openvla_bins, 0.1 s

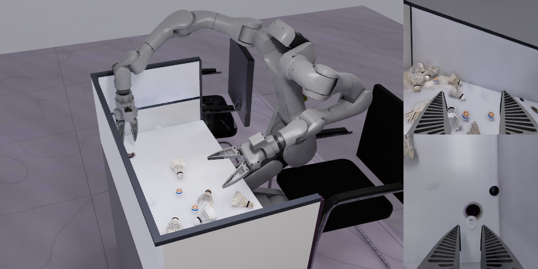R -331 20 2024, -1 83 56, -95 17 -26, 46. L 56 135 1633, -90 44 -5, -39 -74 54, 119. Camera 1231, 0 -83 -56

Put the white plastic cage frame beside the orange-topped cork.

127 133 131 128 128 128 98 128 128 128 128 128 128 252
